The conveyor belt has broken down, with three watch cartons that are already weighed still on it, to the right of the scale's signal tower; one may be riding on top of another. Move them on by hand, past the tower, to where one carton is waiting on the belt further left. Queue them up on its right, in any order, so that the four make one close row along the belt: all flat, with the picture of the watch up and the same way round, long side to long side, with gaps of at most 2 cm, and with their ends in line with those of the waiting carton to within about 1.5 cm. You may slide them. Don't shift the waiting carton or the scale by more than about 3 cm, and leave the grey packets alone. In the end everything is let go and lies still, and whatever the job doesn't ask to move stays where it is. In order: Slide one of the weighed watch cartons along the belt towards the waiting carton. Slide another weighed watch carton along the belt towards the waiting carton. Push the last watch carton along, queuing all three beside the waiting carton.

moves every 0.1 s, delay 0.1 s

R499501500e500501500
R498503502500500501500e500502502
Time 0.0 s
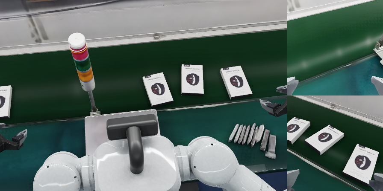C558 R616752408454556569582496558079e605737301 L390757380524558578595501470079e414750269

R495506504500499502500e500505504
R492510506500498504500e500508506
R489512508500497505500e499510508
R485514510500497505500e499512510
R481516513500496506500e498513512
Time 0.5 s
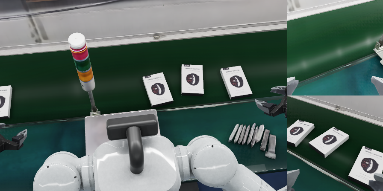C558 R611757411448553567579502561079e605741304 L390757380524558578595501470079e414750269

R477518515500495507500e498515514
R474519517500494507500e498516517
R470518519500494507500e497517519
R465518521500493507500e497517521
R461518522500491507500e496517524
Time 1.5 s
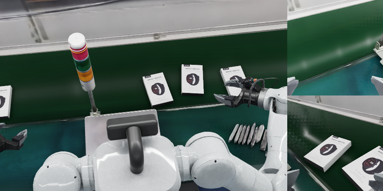C558 R573775431420539546556518581079e602756327 L390757380524558578595501470079e414750269

R444507520501486502500e494507536
R443505518501485501500e494504537
R443504515501485499500e494501538
R445503512502485498500e493499537
R448502509502485496500e493496537
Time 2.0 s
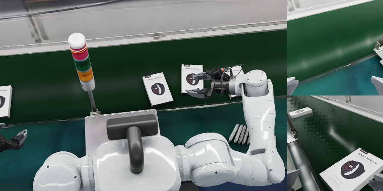C558 R547779438411538527535518592079e599758343 L390757380524558578595501470079e414750269

R452502508501485495500e493492538
R455502506502485493500e493489538
R461504505503486492500e494486536
R466504504503487491500e494484534
R473506503503487489500e494481532
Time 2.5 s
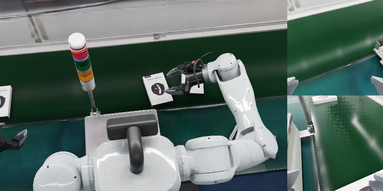C558 R524781441412547505512513598079e596754361 L390757380524558578595501470079e414750269

R479506503503488488500e495479531
R486507504503490487500e495477528
R493507505504490487500e496476525
R499507507504491486500e496475523
R505508508504493485500e497474520
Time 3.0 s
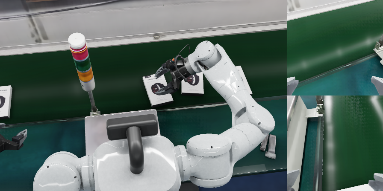C558 R515786442425565491495507600079e593743375 L390757380524558578595501470079e414750269

R510506509504494486500e498474517
R515506511504495486500e498474515
R519504512504496486500e498475513
R522502513504497487500e499475511
R524501513504498487500e500476508
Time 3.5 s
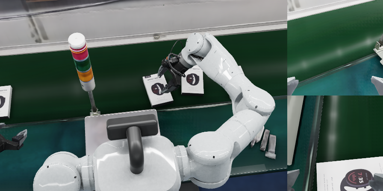C558 R522790446445582489486504599079e592731383 L390757380524558578595501470079e414750269

R526500513504499488500e500478507
R525498512504499489500e500479505
R526497512503500489500e500481504
R524496511503500491500e500483503
R521496510503500492500e500485502
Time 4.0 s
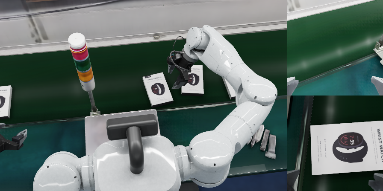C558 R534790452462592493484501599079e592721386 L390757380524558578595501470079e414750269

R519497508502500493500e500488502
R516497507502501495500e500490501
R511497504501501497500e500493500
R507498502e500496500
R503499501e500498500
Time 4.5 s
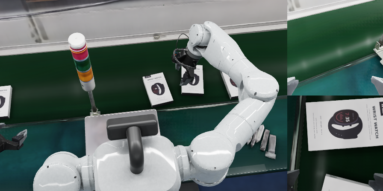C558 R541789455471596496485499599079e592716387 L390757380524558578595501470079e414750269

R502500501
hold
hold
hold
R496510507502498498500e492507506
R487536520504493495500e474526515
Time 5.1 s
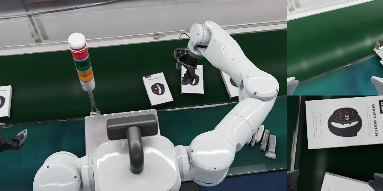C558 R542789456472596497485499599079e591717388 L390757380524558578595501470079e414750269

R475560521503491494500e459544520
R475558508500494497500e464542513
R485532498498497500500e483522504
R496509499
hold
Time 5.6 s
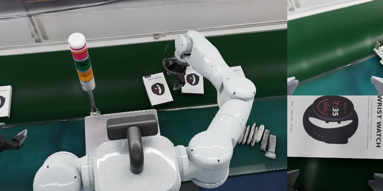C558 R535808462479598498475497597079e579730393 L390757380524558578595501470079e414750269

hold
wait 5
R499506499
R498512498
R497515497
R497516497
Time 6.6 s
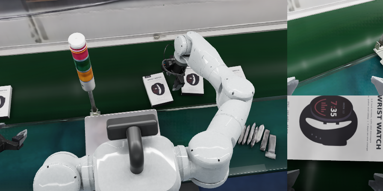C558 R534811462478598498475496597079e578731393 L390757380524558578595501470079e414750269

R497516497
R497515497
R493509495500503500500
R489503494500506500500
R486501493500506500500e504497499
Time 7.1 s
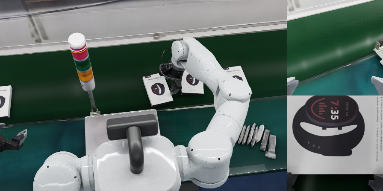C558 R532816461479598499478497597079e577733393 L390757380524558578595501470079e414750269

R487500493500506501500e503497500
R488500493500505500500
R489500494500504500500
R487500494500505500500
R486500494500508501500
